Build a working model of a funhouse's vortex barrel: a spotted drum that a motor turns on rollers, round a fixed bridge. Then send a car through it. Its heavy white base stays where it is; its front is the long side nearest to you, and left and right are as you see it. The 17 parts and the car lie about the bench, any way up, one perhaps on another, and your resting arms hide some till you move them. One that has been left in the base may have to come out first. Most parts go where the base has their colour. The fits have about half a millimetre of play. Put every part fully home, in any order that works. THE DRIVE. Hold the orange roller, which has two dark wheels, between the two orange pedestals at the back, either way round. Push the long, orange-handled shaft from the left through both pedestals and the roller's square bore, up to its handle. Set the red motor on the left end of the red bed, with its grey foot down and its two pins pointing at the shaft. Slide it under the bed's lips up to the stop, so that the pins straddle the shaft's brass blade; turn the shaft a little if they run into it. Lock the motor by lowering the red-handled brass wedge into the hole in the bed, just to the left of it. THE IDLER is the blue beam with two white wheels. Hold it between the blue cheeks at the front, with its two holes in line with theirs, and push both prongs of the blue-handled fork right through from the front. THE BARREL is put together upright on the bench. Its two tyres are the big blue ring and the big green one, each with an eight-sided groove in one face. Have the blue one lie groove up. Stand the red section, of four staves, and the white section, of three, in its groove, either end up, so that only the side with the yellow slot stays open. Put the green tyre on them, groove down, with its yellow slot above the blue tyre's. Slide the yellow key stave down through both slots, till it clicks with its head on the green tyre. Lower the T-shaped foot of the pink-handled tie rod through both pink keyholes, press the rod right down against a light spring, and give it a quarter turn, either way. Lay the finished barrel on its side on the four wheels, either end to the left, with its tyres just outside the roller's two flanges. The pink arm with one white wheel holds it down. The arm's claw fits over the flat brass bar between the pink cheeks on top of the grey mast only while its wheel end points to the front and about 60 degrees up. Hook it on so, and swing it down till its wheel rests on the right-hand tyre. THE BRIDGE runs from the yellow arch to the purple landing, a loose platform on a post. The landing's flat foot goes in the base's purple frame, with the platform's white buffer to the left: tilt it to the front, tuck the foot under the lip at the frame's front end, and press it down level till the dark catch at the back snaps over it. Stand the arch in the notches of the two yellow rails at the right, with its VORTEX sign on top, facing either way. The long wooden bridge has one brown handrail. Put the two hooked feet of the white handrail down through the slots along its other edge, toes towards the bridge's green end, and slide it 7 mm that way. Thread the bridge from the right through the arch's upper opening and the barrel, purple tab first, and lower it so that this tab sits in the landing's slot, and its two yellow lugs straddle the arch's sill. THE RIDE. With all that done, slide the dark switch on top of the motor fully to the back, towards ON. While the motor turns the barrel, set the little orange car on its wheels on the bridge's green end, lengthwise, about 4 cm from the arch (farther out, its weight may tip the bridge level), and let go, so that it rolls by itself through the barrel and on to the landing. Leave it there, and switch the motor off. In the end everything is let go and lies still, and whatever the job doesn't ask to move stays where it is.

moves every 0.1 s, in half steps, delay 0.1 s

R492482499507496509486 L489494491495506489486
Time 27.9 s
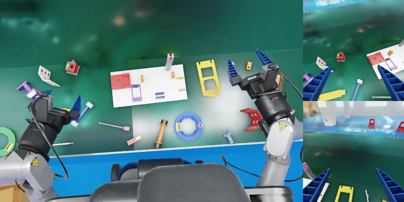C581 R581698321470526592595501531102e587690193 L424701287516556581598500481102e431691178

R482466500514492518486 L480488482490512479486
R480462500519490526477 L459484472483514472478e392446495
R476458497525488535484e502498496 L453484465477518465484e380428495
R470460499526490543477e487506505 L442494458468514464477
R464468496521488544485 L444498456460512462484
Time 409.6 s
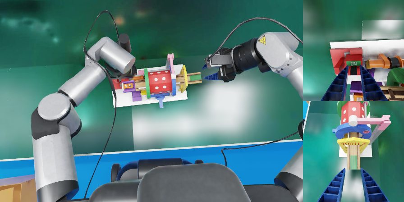C581 R553722311446584493488500599034e610642256 L470749314499600500599500511024e439656263

hold
L500500500500500500495
L500500500500500500495
L500500500500500500495
L500500500500500500495
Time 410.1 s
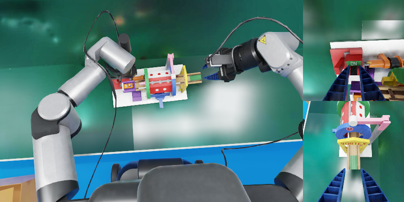C581 R553722311446584493488500599034e610642256 L470749314499600500599500511019e439656263

L500500500500500500495
L500500500500500500495
L500500500500500500495
L500500500500500500495
L500500500500500500495
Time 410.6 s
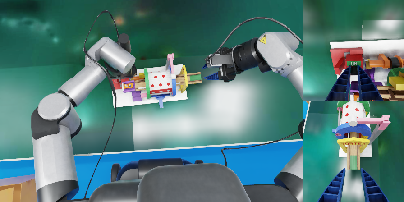C581 R553722311446584493488500599034e610642256 L470749314499600500599501511014e439656263

L500500500500500500495
L500500500500500500508
hold
hold
hold
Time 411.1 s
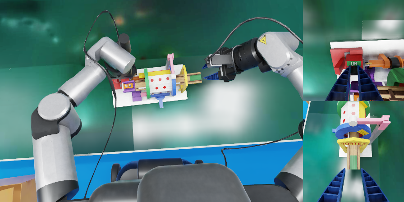C581 R553722311446584493488500599034e610642256 L470749314499600500599501511014e439656263

hold
L500500498
L501500494
L501500492
L499500492
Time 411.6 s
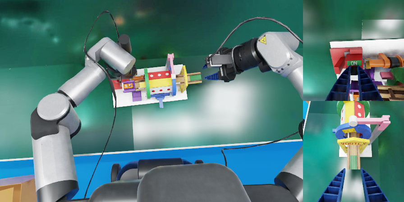C581 R553722311446584493488500599034e610642256 L470749313499600500599501511014e438656263

L499500490
L501500490
L501500488
L501500486
L499500488
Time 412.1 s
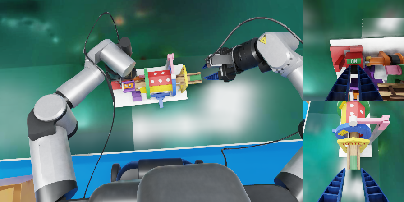C581 R553722311446584493488500599034e610642256 L470749312499600501599501511014e436656262

L499502490
L501502494
hold
hold
hold
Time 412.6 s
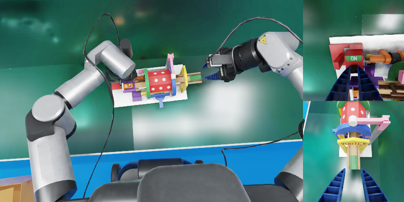C581 R553722311446584493488500599034e610642256 L470749311499600500599501511014e435656262

L498500498500500500514
L498500498500500500510
hold
hold
L497500506
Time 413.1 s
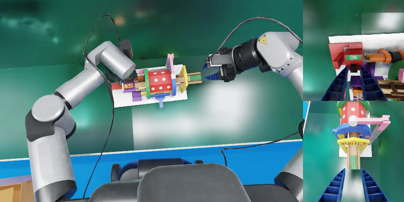C581 R553722311446584493488500599034e610642256 L470749310499600500599501511024e435656262

L499500512
L501498508
L506496505
L504498502
L504498502
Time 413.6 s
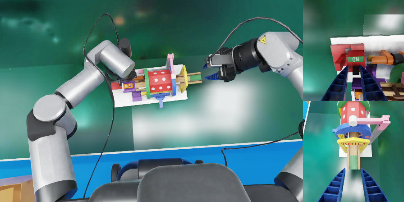C581 R553722311446584493488500599034e610642256 L470750311499600500599501511024e435655262

L504498502
L504498502
L504498502
L504498502
L504498502
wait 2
L502480502
L502462502
L498444502
L496438502
L498434504
L498432502
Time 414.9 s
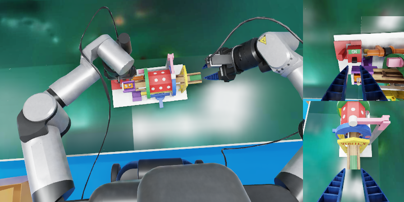C581 R553722311446584493488500599034e610642256 L470738311499600500599501511024e432651263

L500442502
L498452504e488488499
L498474502e494498497
L498492502
L496502498
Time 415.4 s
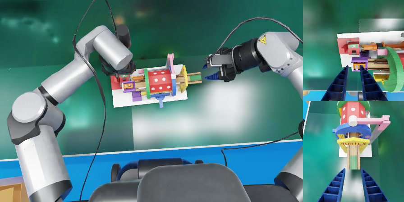C581 R553722311446584493488500599034e610642256 L470727311500600500599500511024e430646263

L496502498
L496502498
L496502500
L494502499
L496500500
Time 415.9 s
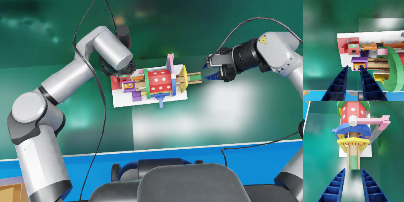C581 R553722311446584493488500599034e610642256 L471727311500600500599500511024e430646263

L496500500
L496502500
L496502500
L496500500
L496500500
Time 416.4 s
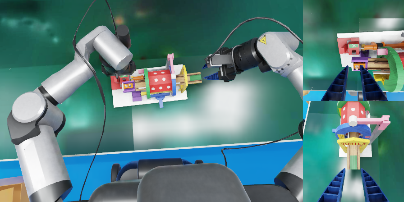C581 R553722311446584493488500599034e610642256 L471727311500600500599500511024e430646263

L496502500
L496502500
L496500500
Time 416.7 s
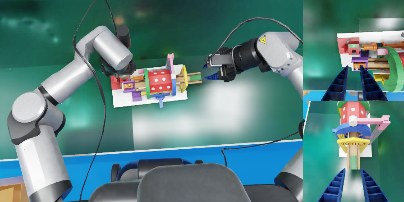C581 R553722311446584493488500599034e610642256 L471727311500600500599500511024e430646263

L496500500
L496502500
L496502500
L496500500
L496500500
L496502500
L496502500
L496500500
L496500500
L496502500
L496502500
L496500500
L496500500
L496502500
L496502500
L496500500
L496500500
L496502500
L496502500
done
